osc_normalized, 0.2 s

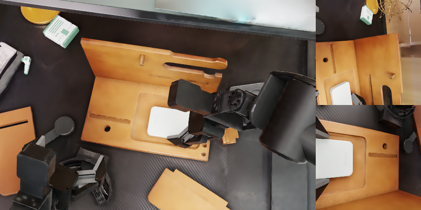R 366 56 27, -1 60 -80, 100 2 0, 64. L 267 231 123, 83 -11 -55, -15 -99 -2, 107. Camera 141 56 834, 30 5 -95, 17 -99 0

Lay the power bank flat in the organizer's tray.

[0.000, -0.001, -0.002, 0.000, 0.000, 0.000, 0.12, 0.000, 0.000, 0.000, 0.000, 0.000, 0.000, -1.00]
